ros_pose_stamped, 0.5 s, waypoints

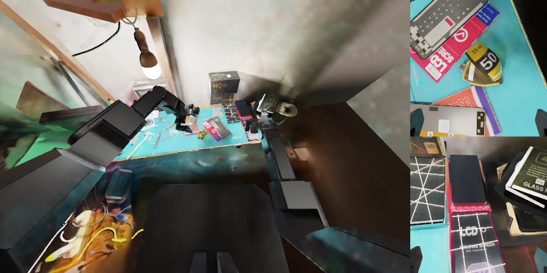R 613 -262 122, 85 -8 -53, -1 -99 12, 99. L 597 93 122, -2 -51 -86, -97 20 -10, 99. Base. Camera 220 25 634, 50 0 -87, -1 -100 0
right_pose: {position: {x: 0.6132, y: -0.2620, z: 0.1218}, orientation: {x: 0.874, y: 0.024, z: 0.483, w: 0.057}}
right_gripper: {position: 0.0992}
left_pose: {position: {x: 0.5972, y: 0.0934, z: 0.1217}, orientation: {x: 0.599, y: -0.756, z: 0.200, w: 0.171}}
left_gripper: {position: 0.0990}
base: {forward: 0.0000, left: 0.0000, turn_left: 0.000}

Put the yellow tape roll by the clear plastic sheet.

right_pose: {position: {x: 0.6133, y: -0.2620, z: 0.1219}, orientation: {x: 0.874, y: 0.024, z: 0.483, w: 0.057}}
left_pose: {position: {x: 0.5954, y: 0.0883, z: 0.1196}, orientation: {x: 0.598, y: -0.758, z: 0.195, w: 0.172}}
left_gripper: {position: 0.0989}
